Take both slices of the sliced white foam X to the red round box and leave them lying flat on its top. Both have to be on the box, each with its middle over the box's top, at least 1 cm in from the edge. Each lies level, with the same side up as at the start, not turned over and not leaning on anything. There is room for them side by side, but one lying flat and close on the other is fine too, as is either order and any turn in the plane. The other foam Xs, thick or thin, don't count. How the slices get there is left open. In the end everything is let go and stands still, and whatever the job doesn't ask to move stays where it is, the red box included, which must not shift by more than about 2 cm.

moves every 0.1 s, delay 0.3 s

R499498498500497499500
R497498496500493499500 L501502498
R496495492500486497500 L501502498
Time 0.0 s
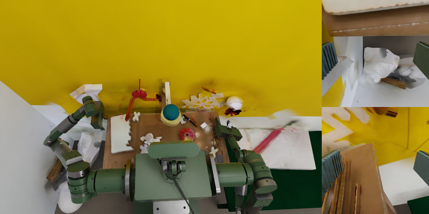C559 R607767386497539592595530491086e616782247 L407762377500600502506502400086e349732336

R495491488499480495500 L501502499
R495489485499475494500 L501501499
R494488482499471493500
R495489481499471491500
R494490481499471491500
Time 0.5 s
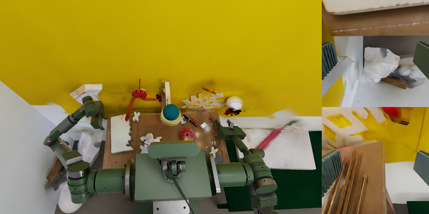C559 R605763382476539589596525515086e641774247 L407762378500600502506502400086e349732336

R493490481500470491500
R493490481500470491500
R494491481499471490500
R493491481500471490500
R493492481501470489500
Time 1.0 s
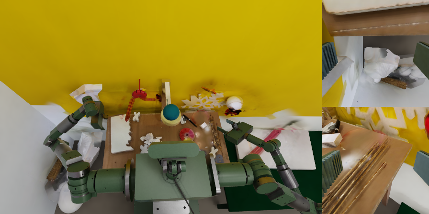C559 R601757372439547564575508565086e682743254 L407762377500600502506502400086e349732336

R493492482501470488500
R494493484502473488500
R494494485503474489500
R492495485504473488500
R491497485505472487500
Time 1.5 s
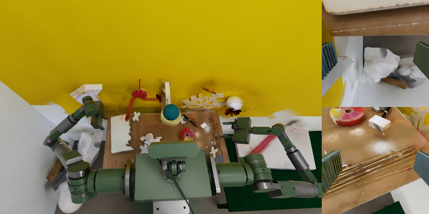C559 R598754360426562525528495596086e694731275 L407762377500600502506502400086e349732336

R491498485505472487500
R490499485506471487500
R490503485506471487500
R490504485506472486500
R489505485505471486500
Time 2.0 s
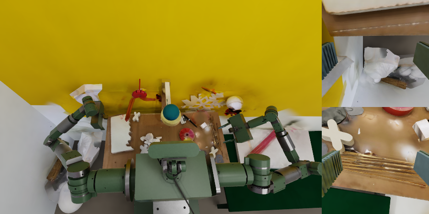C559 R596753350439579494474487596086e688740306 L407762377500600502506502400086e349732336

R489506485504471487500
R491506486503474489500e474491549
R493505488502477490500e478487542
R495502492500485493500
R496500495499490496500
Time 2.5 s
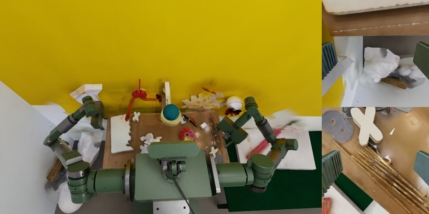C559 R592757342470593477426492567086e672744337 L407762377500600502506502400086e349732336

R498500497499495498500
R498500499e502496501
Re504496499
hold
hold
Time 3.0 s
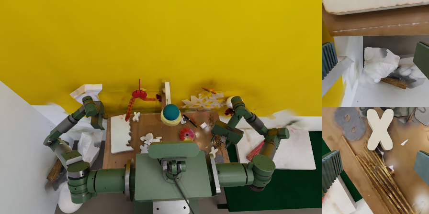C559 R591758338485595474413500549086e664740349 L407762377500600502506502400086e349732336

R498501499
hold
hold
hold
R497501496500500501495
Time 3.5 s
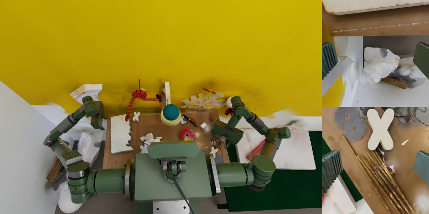C559 R591758338485595474413500549086e665739349 L407762377500600502506502400086e349732336

R494502493500500501495
R491509491500500500492
R489515488500500500492
R493519492500500500492
R496522496500500500492
R499519498499500500492
R500515499499500500494e508501491
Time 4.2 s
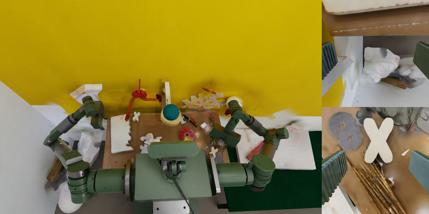C559 R587762334485595474413499549072e664742348 L407762377500600502506502400086e349732336

R500509499e507497495
R500506499
R500503500500500500495
R500501500500500500495
R500500500500500500492
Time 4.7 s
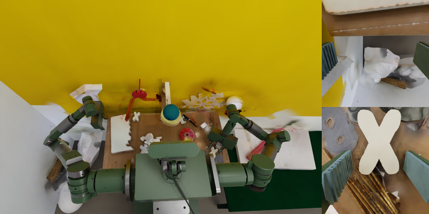C559 R587770333485595473413500549061e666745343 L407762377500600502506502400086e349732336

R500500500500500500492
R500500500500500500492
R500500500500500500492
R499500500500500500492
R500500500500501500492
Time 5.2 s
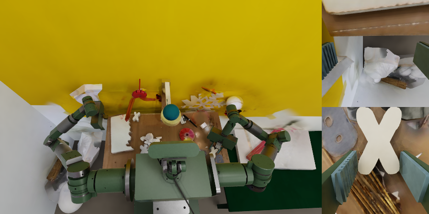C559 R587771334485595473413499549047e666745343 L407762377500600502506502400086e349732336

R500500500500500500492
R500500500500500500495
R500500500500500500495
R499495500500501500506
R499490500
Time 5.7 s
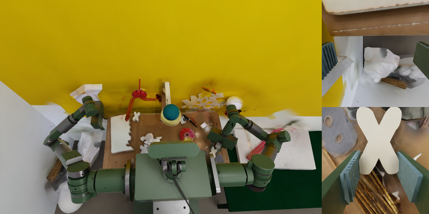C559 R587771333485595473413499549040e666745343 L407762377500600502506502400086e349732336

R493482505500509500500
R487476510500518500500
R479480516500523500500
R472487520501526500500
R476492516501520500500
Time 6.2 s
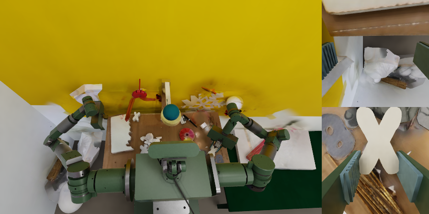C559 R585765334482595475419500558040e664743346 L407762377500600502506502400086e349732336

R484495511500513500500e482507510
R493498506500507500500e488508503
R498500501
hold
hold
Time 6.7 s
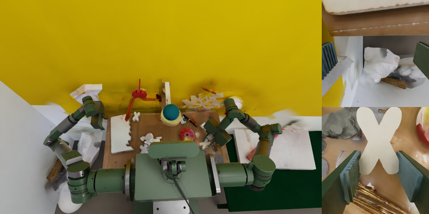C559 R573759342474595483445499583040e656741354 L407762377500600502506502400086e349732336

R497500502500502500500
R494499504500505500500
R487498509500512500500
R480497514500517500500
R475496518500520500500e474505514
R472496520500522500500e469506515
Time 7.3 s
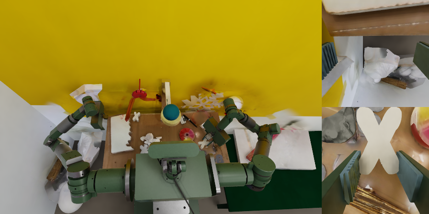C559 R571759343473595485451500587040e653742356 L407762377500600502506502400086e349732336

R472497519501522501500
R473499518501522501500
R478504515500519500500
R482507512500517500500e478510503
R488512508500513500500e485515496
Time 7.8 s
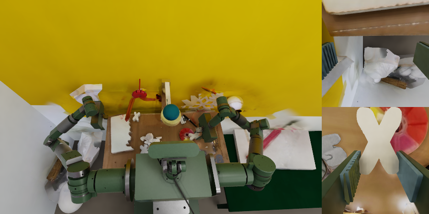C559 R558758353469595498491499600040e641744362 L407762377500600502506502400086e349732336

R491517504500509500500
R496514502500505500500
R499509501
R500504501
hold
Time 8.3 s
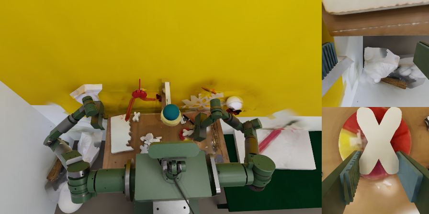C559 R550763358470595506516499599040e633748362 L407762377500600502506502400086e349732336

hold
hold
R500500500500500500522
R500500500500500500522
R500500500500500500510
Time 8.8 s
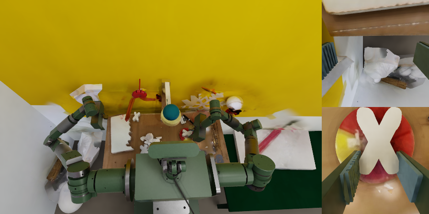C559 R549765358470595506517499599040e634749361 L407762377500600502506502400086e349732336

hold
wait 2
R501494500
R502489499
R510477498
R517466497
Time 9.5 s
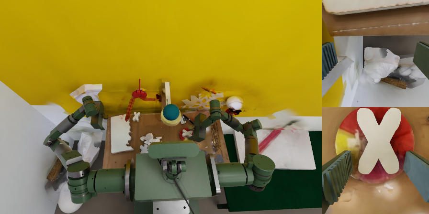C559 R550765358470595506517499599061e634748362 L407762377500600502506502400086e349732336

R523466496
R527470494
R522480496
R513489498
R506496499e510492500
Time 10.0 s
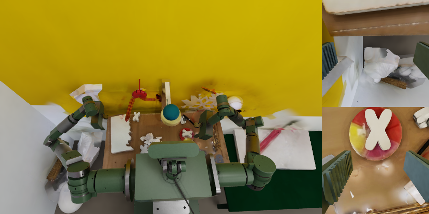C559 R558751356469595506516500599061e635741366 L407762377500600502506502400086e349732336

Re508494500
hold
hold
hold
hold
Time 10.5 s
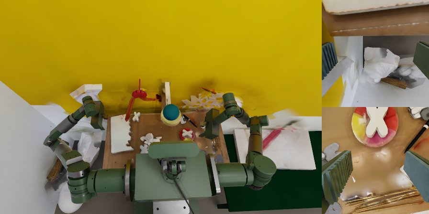C559 R563746355470595506517499599061e639737367 L407762377500600502506502400086e349732336

hold
hold
hold
hold
hold
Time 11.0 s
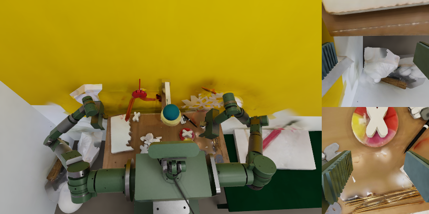C559 R563746355470595506517499599061e639737367 L407762377500600502506502400086e349732336

hold
hold
hold
hold
hold
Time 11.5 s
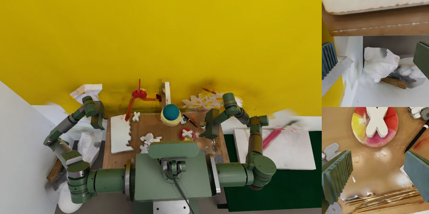C559 R563746355470595506517499599061e639737367 L407762377500600502506502400086e349732336

done
